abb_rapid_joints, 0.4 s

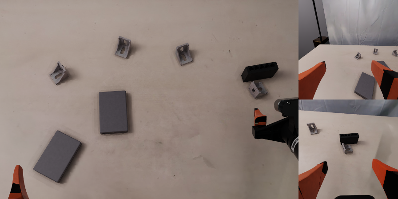R joints -2 82 -26 -26 -8 18, 336 -294 116, 74 3 -67, 8 -100 5, 100. L joints 1 -1 0 -1 15 1, 186 305 196, 99 4 -15, 4 -100 2, 100. Camera 60 5 899, 37 0 -93, -1 -100 0
T_ROB_R: MoveAbsJ [-1.5,81.7,-26.3,-25.9,-8.3,17.6], vmax, fine, tool0;
T_ROB_R: g_MoveTo 99.8;
T_ROB_L: MoveAbsJ [0.7,-0.6,0.5,-1.5,15.5,0.5], vmax, fine, tool0;
T_ROB_L: g_MoveTo 99.8;

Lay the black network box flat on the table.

T_ROB_R: MoveAbsJ [-5.2,96.3,-34.5,-34.9,-17.4,22.3], vmax, fine, tool0;
